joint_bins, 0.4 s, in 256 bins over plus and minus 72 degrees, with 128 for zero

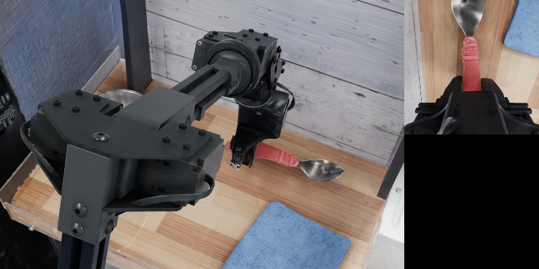R joints 4 31 -2 2 59 86, 396 23 39, 0 1 -100, -99 -11 0, 22. Camera 0 -115 626, 53 26 -81, 44 -90 0

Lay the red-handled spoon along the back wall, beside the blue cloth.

128 134 128 127 124 133 0
